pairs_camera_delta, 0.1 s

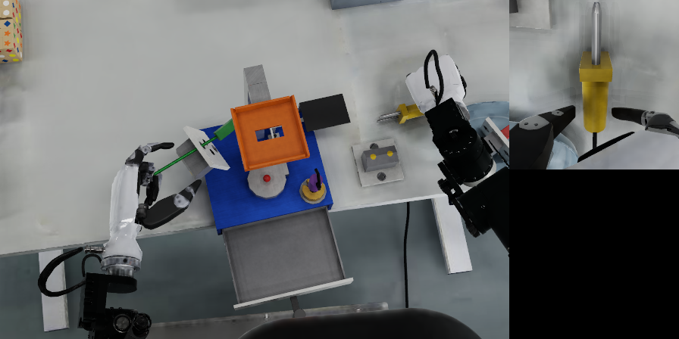R 293 -105 1243, 11 26 96, -26 -92 28, 34, tips -15 117 192, -16 177 201, -26 128 150, -48 134 144, -69 139 137. L -108 -8 1089, 81 -58 7, -58 -78 23, 64, tips 57 114 194, 59 198 201, 60 135 146, 80 139 136, 101 145 128. Camera 1181, 0 -29 -96

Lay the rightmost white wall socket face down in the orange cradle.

R: position x=-2 y=-4 z=-15 rotation rx=+0.1 ry=-0.2 rz=+0.1 grip=+5 thumb thumb_x=+0 thumb_y=+1 thumb_z=+0 index index_x=+0 index_y=-1 index_z=+0 | L: position x=-10 y=+6 z=-5 rotation rx=+0.0 ry=-0.1 rz=+0.0 grip=+5 index index_x=+0 index_y=-1 index_z=+0
